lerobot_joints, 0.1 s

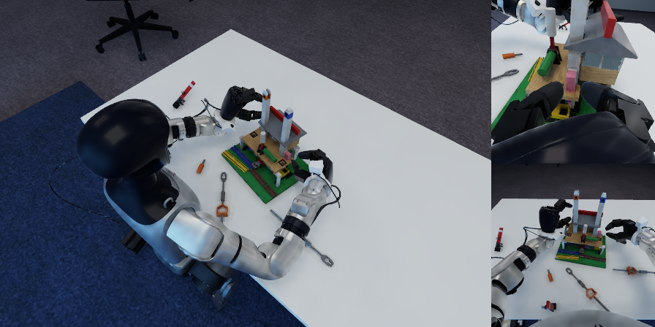R joints -28 -41 14 8 25 25 12, 372 -124 101, 8 96 -26, 100 -6 8, 19, tips -12 70 128, -13 98 125, -49 43 59. L joints -50 26 -52 44 25 -21 73, 414 42 169, 67 -74 -12, 7 -9 99, 42, tips 10 56 128, 10 107 135, 46 40 57. Camera -106 -358 794, 43 39 -81, 67 -74 0
{"right_j1.pos": -27.6, "right_j2.pos": -41.5, "right_j3.pos": 13.6, "right_j4.pos": 8.3, "right_j5.pos": 25.0, "right_j6.pos": 24.5, "right_j7.pos": 12.1, "right_grip.pos": 20, "right_thumb_x.pos": -12.3, "right_thumb_y.pos": 70.4, "right_thumb_z.pos": 128.0, "right_index_x.pos": -12.5, "right_index_y.pos": 97.8, "right_index_z.pos": 125.4, "right_middle_x.pos": -49.1, "right_middle_y.pos": 43.0, "right_middle_z.pos": 59.4, "left_j1.pos": -50.2, "left_j2.pos": 25.7, "left_j3.pos": -52.2, "left_j4.pos": 44.3, "left_j5.pos": 25.2, "left_j6.pos": -20.6, "left_j7.pos": 72.9, "left_grip.pos": 44, "left_thumb_x.pos": 9.6, "left_thumb_y.pos": 55.6, "left_thumb_z.pos": 127.7, "left_index_x.pos": 10.5, "left_index_y.pos": 107.1, "left_index_z.pos": 134.8, "left_middle_x.pos": 45.7, "left_middle_y.pos": 40.0, "left_middle_z.pos": 57.4}

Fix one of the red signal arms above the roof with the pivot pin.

{"right_j1.pos": -27.6, "right_j2.pos": -41.5, "right_j3.pos": 13.6, "right_j4.pos": 8.3, "right_j5.pos": 25.0, "right_j6.pos": 24.5, "right_j7.pos": 12.1, "right_grip.pos": 25, "right_thumb_x.pos": -12.2, "right_thumb_y.pos": 70.7, "right_thumb_z.pos": 128.0, "right_index_x.pos": -12.3, "right_index_y.pos": 97.1, "right_index_z.pos": 125.2, "right_middle_x.pos": -49.1, "right_middle_y.pos": 43.0, "right_middle_z.pos": 59.4, "left_j1.pos": -48.8, "left_j2.pos": 27.8, "left_j3.pos": -51.5, "left_j4.pos": 42.1, "left_j5.pos": 24.0, "left_j6.pos": -20.8, "left_j7.pos": 72.0, "left_grip.pos": 50, "left_thumb_x.pos": 9.4, "left_thumb_y.pos": 56.3, "left_thumb_z.pos": 127.6, "left_index_x.pos": 10.5, "left_index_y.pos": 107.1, "left_index_z.pos": 134.8, "left_middle_x.pos": 45.7, "left_middle_y.pos": 40.0, "left_middle_z.pos": 57.4}
